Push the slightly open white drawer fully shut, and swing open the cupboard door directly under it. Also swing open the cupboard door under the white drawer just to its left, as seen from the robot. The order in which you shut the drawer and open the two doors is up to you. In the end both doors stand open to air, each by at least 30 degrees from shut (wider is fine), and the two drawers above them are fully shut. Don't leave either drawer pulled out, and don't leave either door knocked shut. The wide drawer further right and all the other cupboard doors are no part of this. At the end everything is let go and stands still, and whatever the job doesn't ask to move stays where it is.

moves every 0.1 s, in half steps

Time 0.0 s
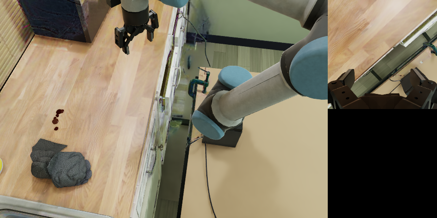C555 R480664426499600502577499564085

R501510484500508500500
R502518467500514500500
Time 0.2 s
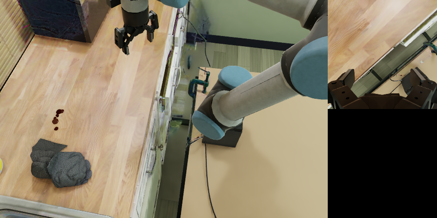C555 R480665425499600502578499562085

R505536440500526500500
R507544426500532500500
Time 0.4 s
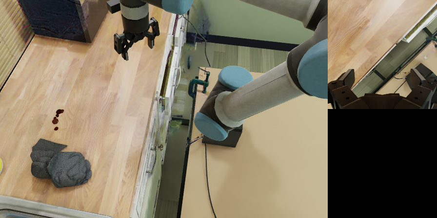C555 R480668419499600502583499555085

R510562399499546499500
R511568386497552500500
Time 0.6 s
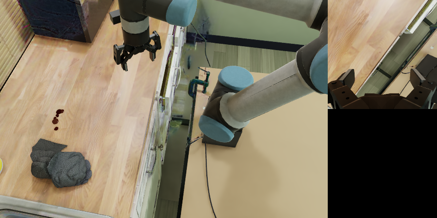C555 R480673410499600502590500543085

R513578372497558500488
R513580369497558500488
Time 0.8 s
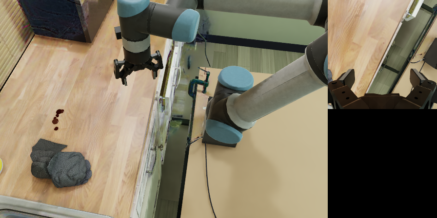C555 R481680399499600502597501526079

R514582365499560499477
R514582365499560499488
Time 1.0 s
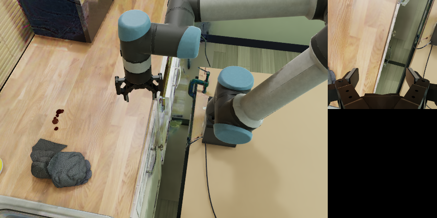C555 R482687387499600501600501507068

R515584366499560499477
R517586370499560499488
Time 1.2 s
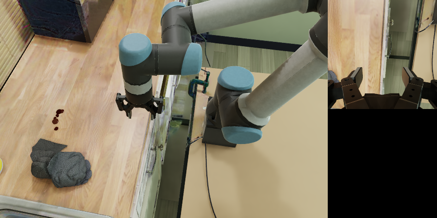C555 R483692377499600501600501493062

R522594377501562501489
R526600381504564504500
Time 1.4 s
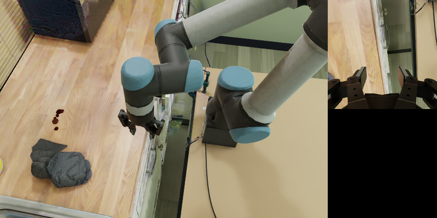C555 R484699366499600501596501474050

R536614398512568508500
R540622410515570511500
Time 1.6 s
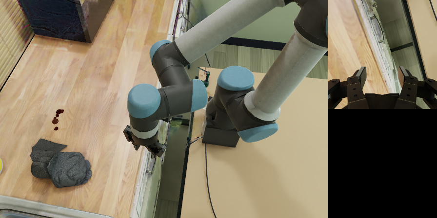C555 R486709356497600504589505454050

R546632428521570513500
R547634435524568516500
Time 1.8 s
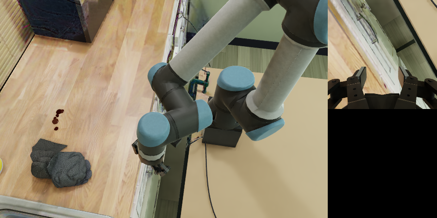C555 R490720348494599510576511436050

R545642449526560516500
R543646458526554516500
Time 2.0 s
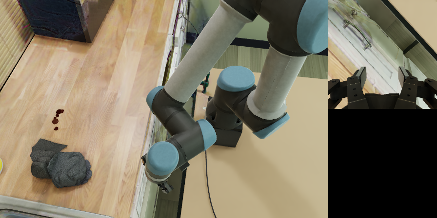C555 R494736342491597522557523421050

R527650479525538514500
R514652494523526513500
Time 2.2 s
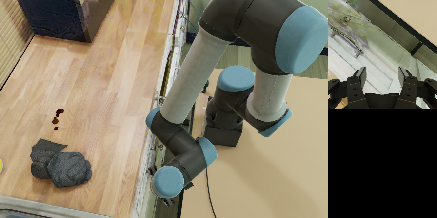C555 R497749340490595531546532417050

R498654511523510510500
R493654520522504509500
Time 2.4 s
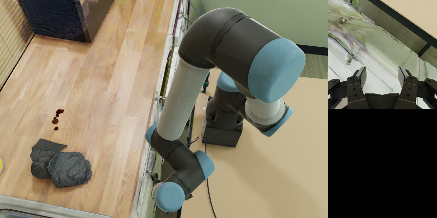C555 R496763341488592537542539418050

R489640525516500506500
R489626525513498504500
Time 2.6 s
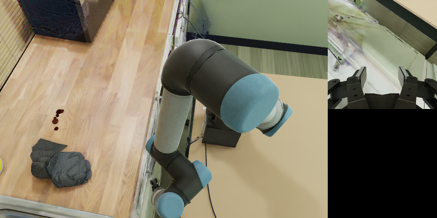C555 R495776343486590542542544420050

R490600520507498501500
R491584519507498501500
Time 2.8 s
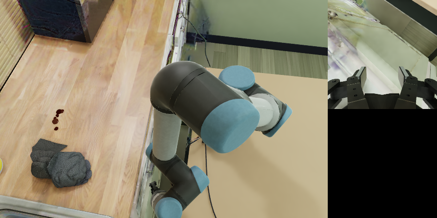C555 R494783344485589544542546422050

R495556514
R496538510
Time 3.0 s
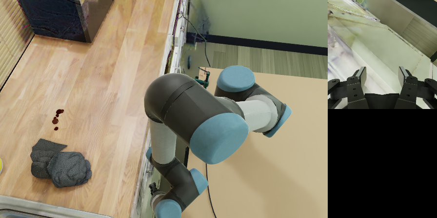C555 R493789345485588545542547422050

R500516506
R502508504
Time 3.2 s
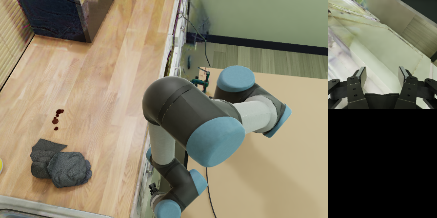C555 R493791346485588545542547422050

R503502503
R503502503
R503502503
R503502503
R503502503
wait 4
R495516503497504500500
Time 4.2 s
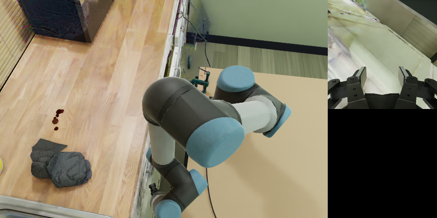C555 R493791346485588545542547422050

R490534505495508503500
R485538505495508503500
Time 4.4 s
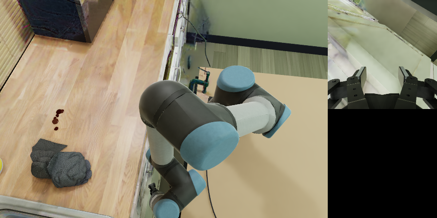C555 R492794347485589544539546420050

R483528504
R485516502
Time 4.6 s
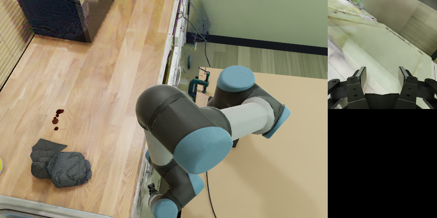C555 R491797347485589543538545420050

R490514502
R495510506
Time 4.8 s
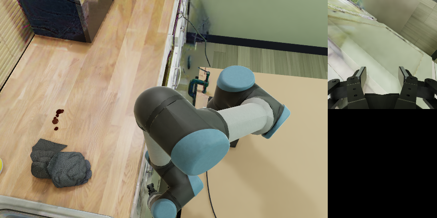C555 R490798347485589543538545420050

R496510507
R498506509
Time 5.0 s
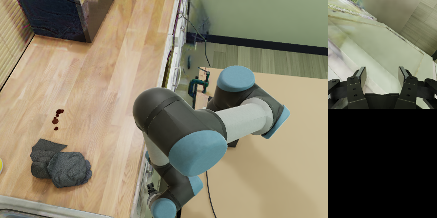C555 R490799348485589543538545420050

R499506507
R502504507500504500500
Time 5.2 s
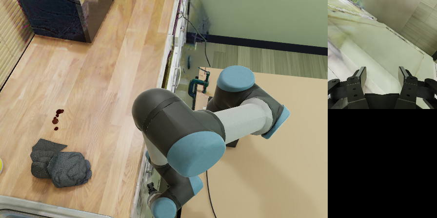C555 R490799349485589543538545420050

R503504505500506500500
R506504505
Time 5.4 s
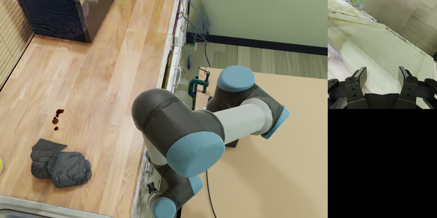C555 R491799349486589544537545419050

R507504504498500496500
R514502502497498495500
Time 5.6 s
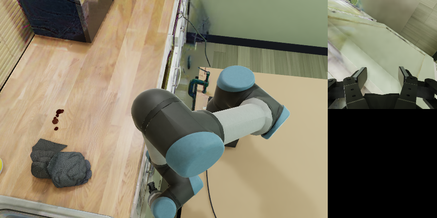C555 R491800349487589543537545419050

R518502500497496492500
R520500496495496493500
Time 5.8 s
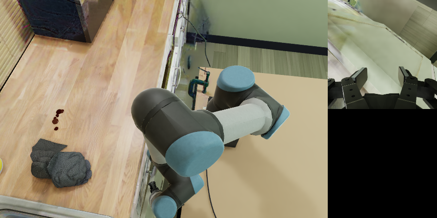C555 R493800350489590542539543419050

R518498495495496493500
R517496493495498493500
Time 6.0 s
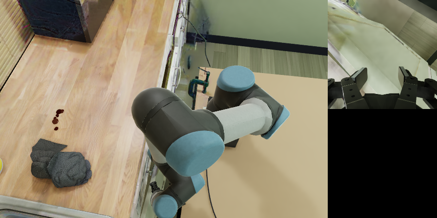C555 R495800349490591541541541419050

R517496493495496493500
R515496492495496493500
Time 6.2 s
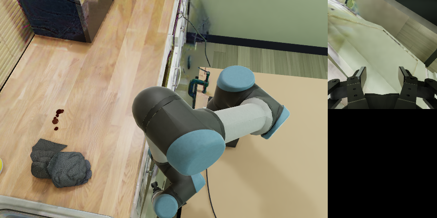C555 R496800349492591540543539419050

R515496492497496495500
R512494492497498495500
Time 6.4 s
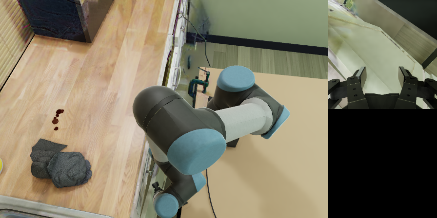C555 R498800348493592539544538419050

R510496492
R504496496
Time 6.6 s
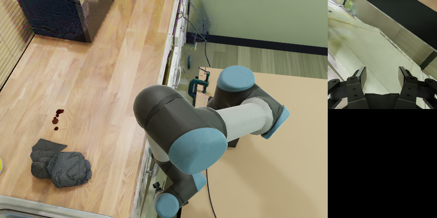C555 R499800348494592539545537419050

R500496497
R499496499
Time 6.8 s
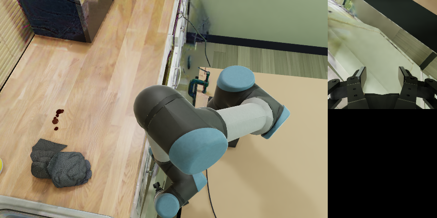C555 R499800348494592538545537419050

R497496497
R497498497
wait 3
R495490493500504503500
R491480486502506507500
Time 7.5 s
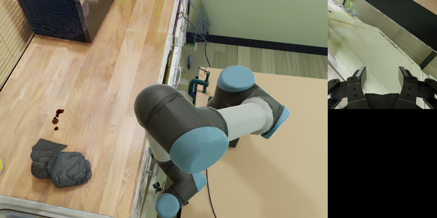C555 R499799348494592538545537418050

R484476485506510511500
R477480490508512512500
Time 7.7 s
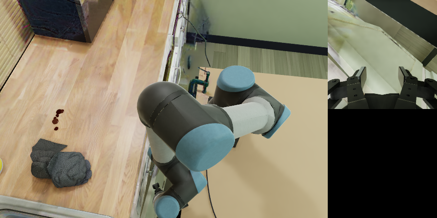C555 R498797346492591540541539418050

R474490496508512512500
R474496496506510511500
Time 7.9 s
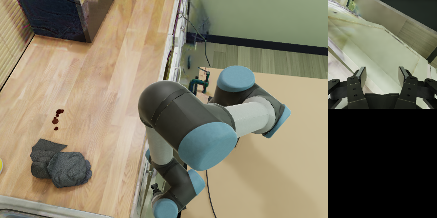C555 R495795346490590543535544417050

R479508500503506505500
R480514504
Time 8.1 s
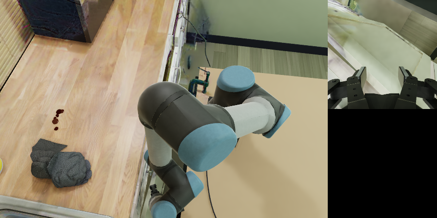C555 R493796346489589544533545417050

R489518506
R493516505
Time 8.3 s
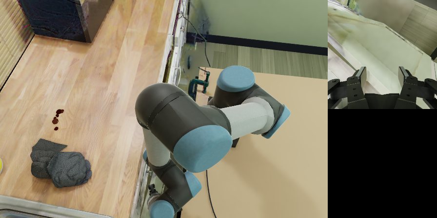C555 R492797346489589544533545417050

R499514507
R501512511
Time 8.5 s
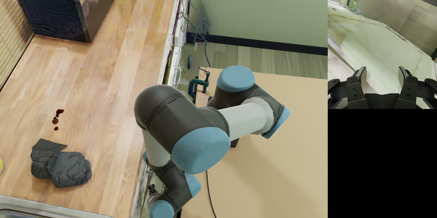C555 R491798347489589544533545417050

R502510513
R505508512
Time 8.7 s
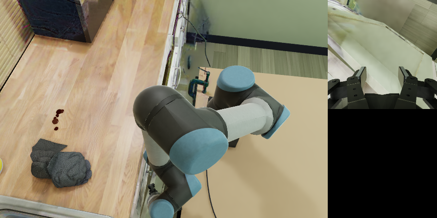C555 R491799347489589544532545417050

R506508511499498499500
R508508510
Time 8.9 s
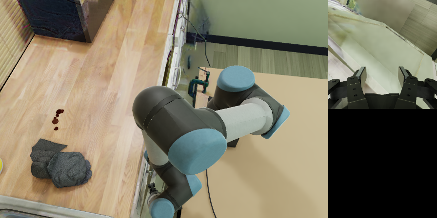C555 R492799348489590543533544416050

R512508508498494496500
R513506506500494494500
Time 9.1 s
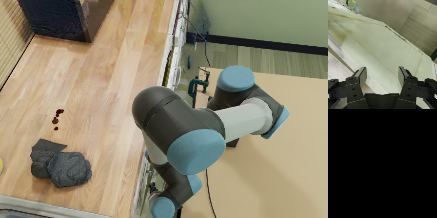C555 R492799348489590542534544417050

R520506505498494493500
R521506503497494492500
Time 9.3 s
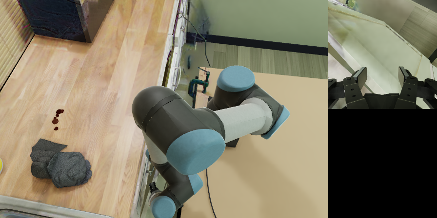C555 R493799349490590541537542417050

R521504500497494492500
R520502499497492492500
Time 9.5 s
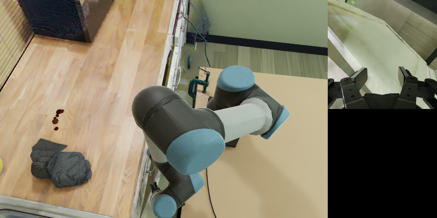C555 R495800349491591540539540417050

R518500498497494492500
R518500498495494493500
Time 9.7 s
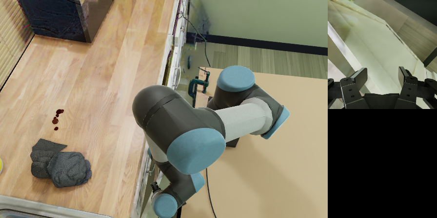C555 R496800348493592539542538418050

R515500498497496495500
R511500499498496496500
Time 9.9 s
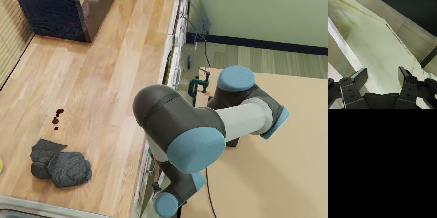C555 R497800348493592538544537418050

R507500498
R503500500
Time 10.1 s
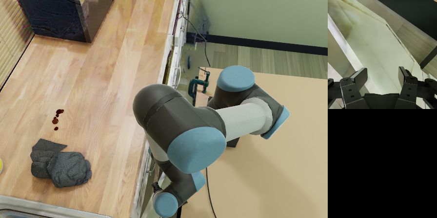C555 R498799348494592538545536418050

R503502500
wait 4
R504492496
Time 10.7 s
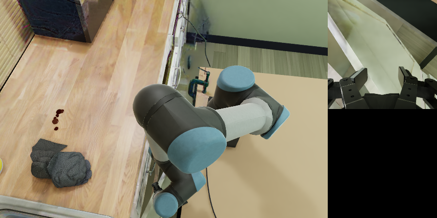C555 R498799348494592538545536418050

R507482493
R497480503500486500500
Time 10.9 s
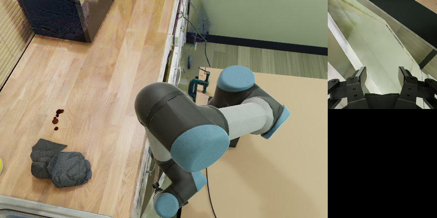C555 R498798347494592538546536419050

R485486519501470499500
R471496523506464500500
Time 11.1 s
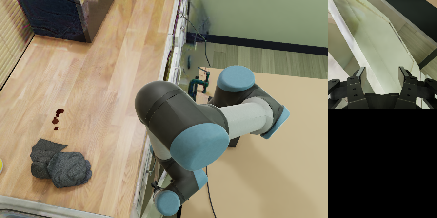C555 R497797349490592537554536424050

R467502519509468502500
R479510511506480503500
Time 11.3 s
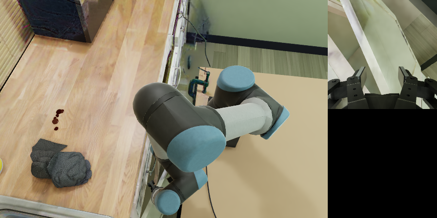C555 R494797350486591538560539430050

R493512510503488500500
R502518504
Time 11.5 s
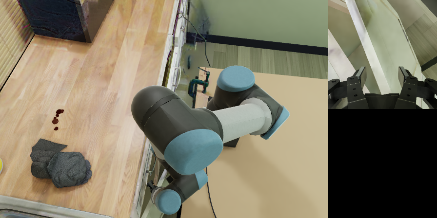C555 R494798351485591538562539432050

R502522504
R501520499499502501500
